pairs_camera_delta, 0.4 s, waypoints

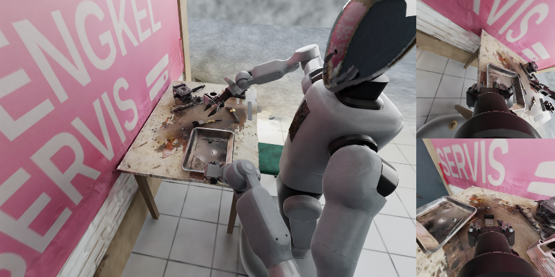R -6 -161 1214, -74 64 20, -37 -63 68, 63. L -16 151 880, -41 12 90, 13 -97 19, 31. Camera 803, 0 -72 -69

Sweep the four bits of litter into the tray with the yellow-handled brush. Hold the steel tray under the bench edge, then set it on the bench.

R: position x=-6 y=-12 z=-11 rotation rx=+0.2 ry=-1.0 rz=+1.1 grip=+1 | L: position x=-2 y=-4 z=-7 rotation rx=-0.1 ry=-0.5 rz=-0.1 grip=+1
